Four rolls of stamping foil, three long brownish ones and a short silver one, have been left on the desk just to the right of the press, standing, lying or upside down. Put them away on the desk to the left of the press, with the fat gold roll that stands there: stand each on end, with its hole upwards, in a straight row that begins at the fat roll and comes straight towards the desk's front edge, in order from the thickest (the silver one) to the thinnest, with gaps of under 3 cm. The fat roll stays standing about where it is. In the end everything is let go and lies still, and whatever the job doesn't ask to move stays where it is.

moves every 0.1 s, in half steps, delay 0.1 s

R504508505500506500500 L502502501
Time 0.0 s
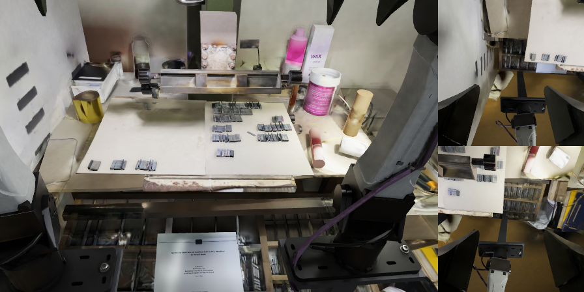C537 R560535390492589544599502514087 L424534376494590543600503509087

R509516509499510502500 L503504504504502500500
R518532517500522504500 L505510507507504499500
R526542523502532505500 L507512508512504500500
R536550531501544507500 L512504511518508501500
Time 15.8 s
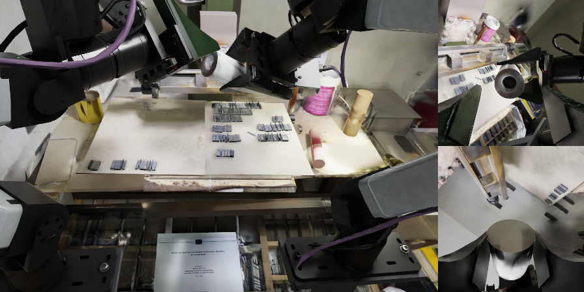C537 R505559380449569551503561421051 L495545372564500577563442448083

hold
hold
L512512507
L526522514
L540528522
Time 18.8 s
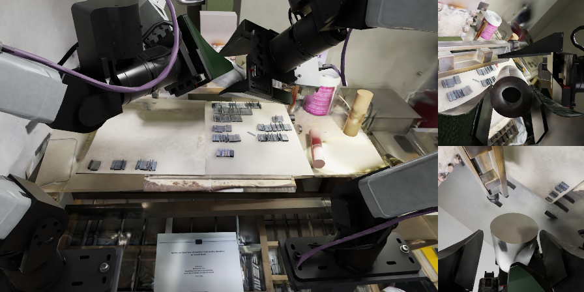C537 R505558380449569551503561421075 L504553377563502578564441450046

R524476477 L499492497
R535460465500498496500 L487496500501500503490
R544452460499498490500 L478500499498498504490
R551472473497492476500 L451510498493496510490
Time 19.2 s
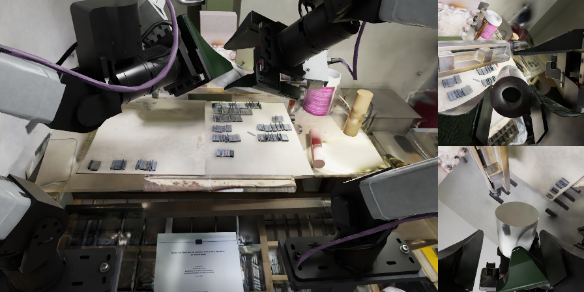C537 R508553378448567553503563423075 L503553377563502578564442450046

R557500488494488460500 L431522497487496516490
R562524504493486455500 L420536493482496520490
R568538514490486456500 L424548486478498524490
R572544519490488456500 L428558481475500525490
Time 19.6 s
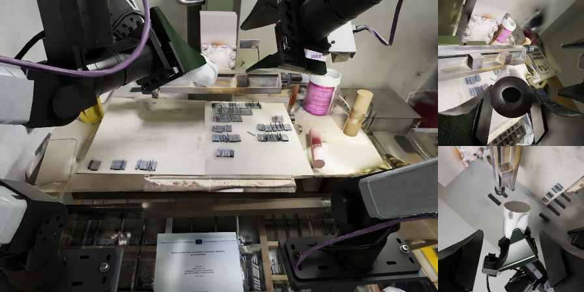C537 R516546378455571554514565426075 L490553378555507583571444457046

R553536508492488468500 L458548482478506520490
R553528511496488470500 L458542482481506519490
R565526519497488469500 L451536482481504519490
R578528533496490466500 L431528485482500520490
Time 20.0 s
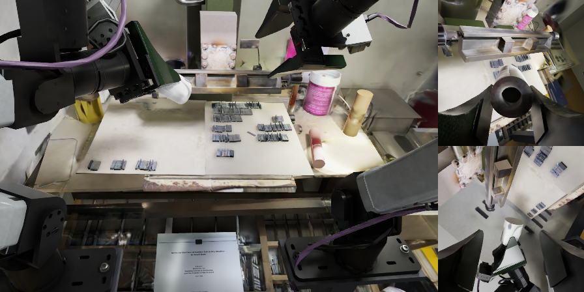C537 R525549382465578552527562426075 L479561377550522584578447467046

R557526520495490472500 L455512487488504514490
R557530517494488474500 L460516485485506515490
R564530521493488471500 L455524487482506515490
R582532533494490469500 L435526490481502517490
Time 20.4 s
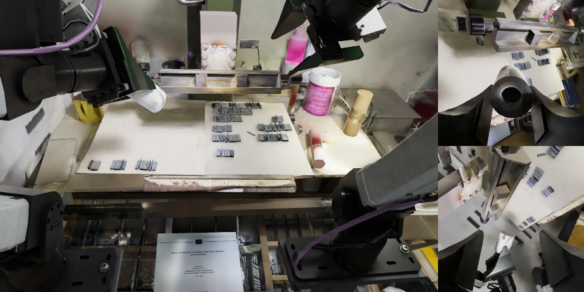C537 R534551387472581552537559428075 L468565377543532584584452475046

R561530522494492474500 L455520491486504513490
R560532519494492474500 L462520495486508513490
R565530524496490473500 L457526504483506514490
R583534536496492470500 L440526515481502517490
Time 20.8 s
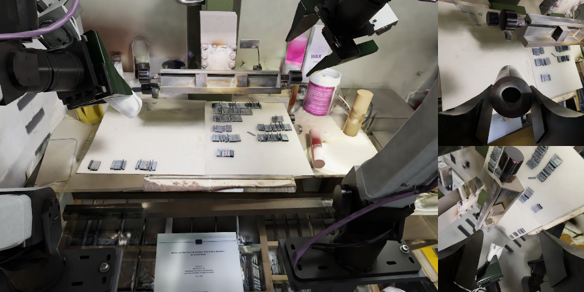C537 R542553392477583551546556431075 L457568377536541584589458482046

R565530526495494477500 L458516511487504511490
R563530530497494476500 L464514519490506510490
R569530537501492473500 L461516529490506510490
R583534548502492471500 L447516544489502512490
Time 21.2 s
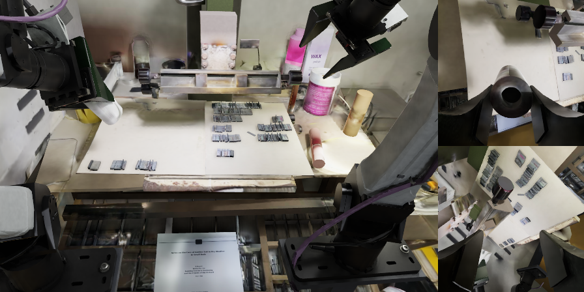C537 R551556396483585550554551432075 L448573380529551581593464489046

R568530539500496475500 L461508534493502510490
R568532539500494475500 L463510539495502509490
R570532543501492473500 L457508550496500511490
R584538550502492471500 L441516566492496514490
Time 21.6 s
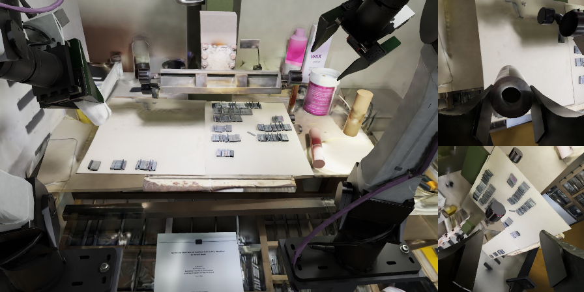C537 R560559402489585551561546436075 L441577385526559577595468493046

R568534539501496478500 L453508552498496512490
R566536538502494476500 L451506557500496513490
R570538543503494474500 L447510564500496513490
R581546551502494471500 L437518577497494514490
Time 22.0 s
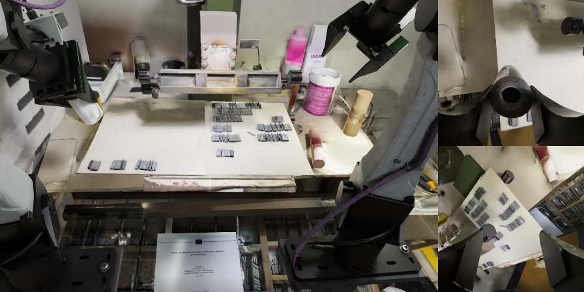C537 R568563407494585553568542439075 L434581392521565573596473496046

R568540542499496477500 L452514558500496512490
R568538542500494475500 L455514557500494512490
R571538545503494474500 L453518565500494513490
R581546551503494470500 L444528581497494514490
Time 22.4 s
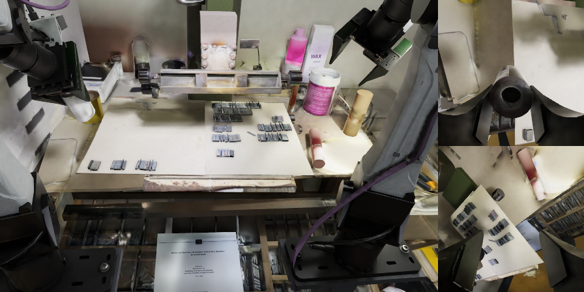C537 R576568413500584554574536443075 L428585401515568571598478500046

R568542539500496475500 L458522561499496511490
R568544539500496475500 L464528558498496512490
R572544544503494474500 L464534562496494511490
R583552552502494471500 L460544578495494513490
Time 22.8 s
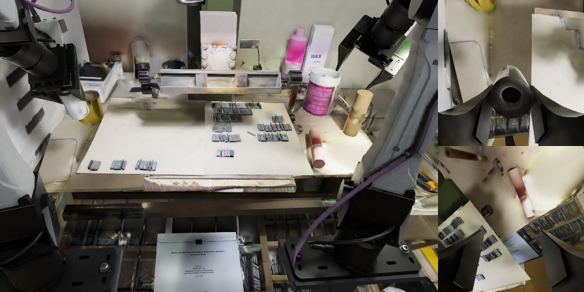C537 R584573419505583555580530447075 L421590409509572569599484504046

R568546539499496477500 L468536558497496510490
R565546540500496475500 L478540554497496510490
R567548544502494471500 L481544560496496511490
R577556551503492470500 L479558575495496513490
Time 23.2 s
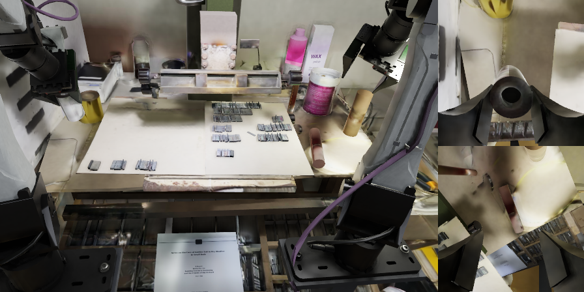C537 R591579424510582557585523452075 L416596417503575566599489508046

R566550538500496475500 L486548556495498509490
R562554536500496475500 L485552549495496509490
R559554539501494473500 L485554549494496511490
R558560540502494471500 L486560554494496511490
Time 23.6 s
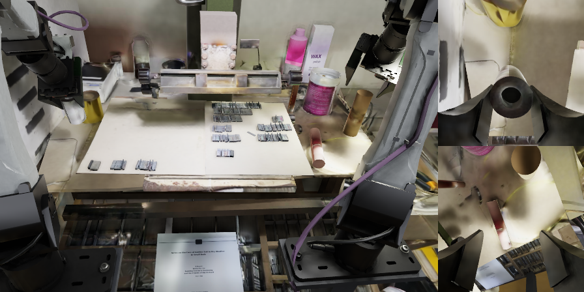C537 R598586430514580558589516457075 L413604425498577563599494511046

R554562534501496473500 L490562547493496508490
R545544522500498479500 L495542529496498507490
R537544516500500484500 L495534527
R531548510498502487500 L496532525
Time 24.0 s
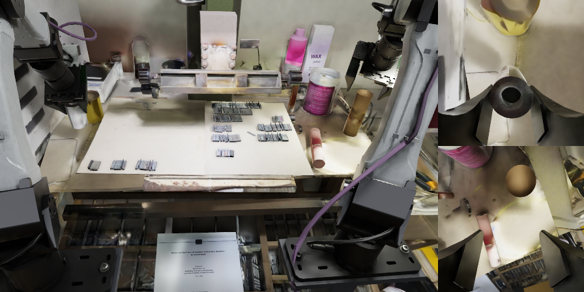C537 R602591435518577561592508462075 L411611430494579560599498512046

R527554508495504488500 L498536529501500503490
R526558503494504490500 L501540523
R522556501493504492500 L503536520
R521554500493504492500 L503532520499500502490
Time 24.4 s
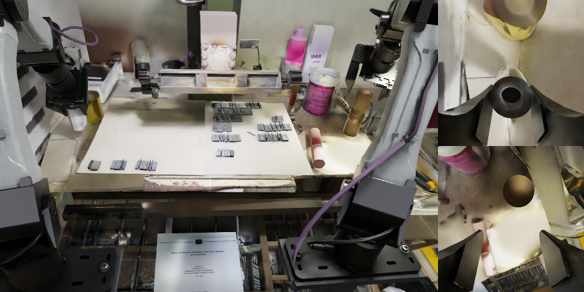C537 R604593438520575563593506464075 L410614432493579560599499513046

R520556497492504493500 L502530522
R518556496492504493500 L502530522
R516552495492506493500 L504528518
R515546492491506495500 L504524514
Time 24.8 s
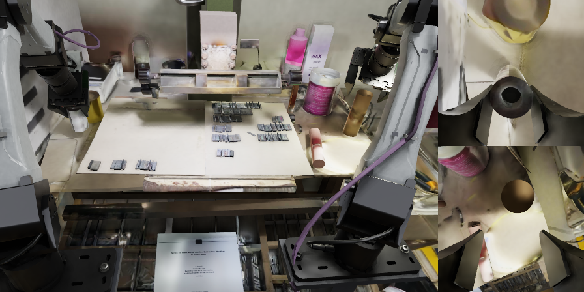C537 R605596439521574564594504465075 L410617433492579560599500513046

R513544489491506495500 L505520512
R511542488491506495500 L505518512
R511542488493506496500 L505518512
R511542488492506498500 L505518507
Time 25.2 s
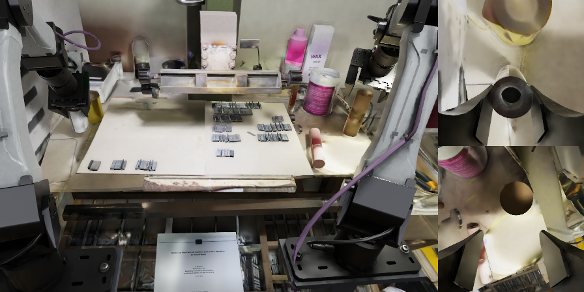C537 R606596440522574564594503465075 L410618434492579560599500513046

R507540488492504498500 L505512503
R506528489494504499500 L501504503
R504512493
hold
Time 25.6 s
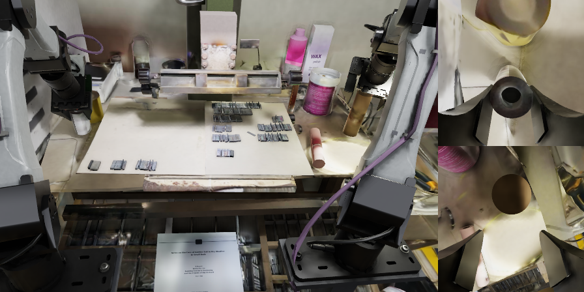C537 R607602438523576560593501463075 L410620435492580560599500512046

R502496501
hold
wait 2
R503512511 L499506506
R508528523 L496510516
